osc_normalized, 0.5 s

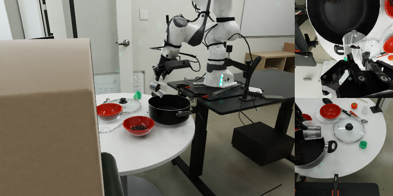R 422 34 237, 4 -47 -88, 100 8 0, 26. Camera 932 1039 552, -37 -86 -36, -92 39 0

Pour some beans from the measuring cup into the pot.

[-0.009, 0.079, -0.044, -0.333, -0.028, 0.004, 1.00]
